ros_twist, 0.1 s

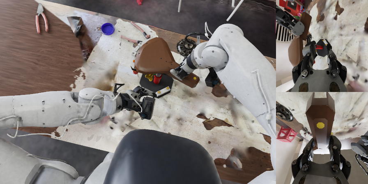R 496 -70 242, 12 27 -96, -93 36 -1, 49. L 360 19 225, 43 -75 -50, -79 -5 -61, 31. Camera 159 27 868, 31 7 -95, 22 -98 0

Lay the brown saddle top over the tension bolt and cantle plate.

right_twist: {linear: {x: 0.012, y: 0.017, z: 0.002}, angular: {x: 0.00, y: 0.00, z: 0.00}}
right_gripper: {position: 0.009}
left_twist: {linear: {x: 0.000, y: 0.000, z: 0.000}, angular: {x: 0.00, y: 0.00, z: 0.00}}
left_gripper: {position: 0.030}
